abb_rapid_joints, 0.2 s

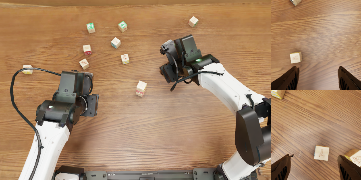R joints 20 105 69 -28 -6 -12, 403 -87 95, 40 25 -88, 55 -83 1, 66. L joints -9 66 50 -50 0 0, 261 208 158, 40 -7 -91, -16 -99 0, 52. Camera 38 53 907, 32 -1 -95, -2 -100 0
T_ROB_R: MoveAbsJ [19.8,104.8,69.3,-27.7,-6.1,-12.1], vmax, fine, tool0;
T_ROB_R: g_MoveTo 65.9;
T_ROB_L: MoveAbsJ [-9.2,66.1,49.9,-50.1,-0.3,-0.3], vmax, fine, tool0;
T_ROB_L: g_MoveTo 51.5;

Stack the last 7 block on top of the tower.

T_ROB_R: MoveAbsJ [18.1,107.5,67.7,-24.2,-3.6,-7.2], vmax, fine, tool0;
T_ROB_R: g_MoveTo 66.2;
T_ROB_L: g_MoveTo 52.1;
